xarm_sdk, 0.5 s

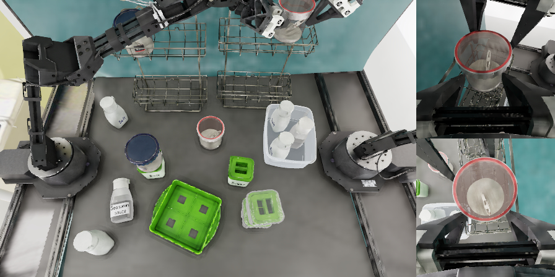R 263 -251 352, 7 57 -82, 99 -12 0, 57. L 254 -177 351, 30 -85 -44, -95 -33 -1, 55. Camera -258 -1 701, 45 0 -89, -2 -100 -1
right.set_servo_cartesian([262.6, -250.7, 351.6, -179.9, -35.1, 83.3])
right.set_gripper_position(770)
left.set_servo_cartesian([253.8, -177.3, 350.5, -178.2, -63.9, -72.6])
left.set_gripper_position(740)

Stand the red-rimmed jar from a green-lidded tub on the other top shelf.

right.set_servo_cartesian([257.1, -245.9, 330.0, -180.1, -36.1, 84.5])
right.set_gripper_position(719)
left.set_servo_cartesian([250.8, -176.4, 332.0, -177.2, -64.8, -73.9])
left.set_gripper_position(710)
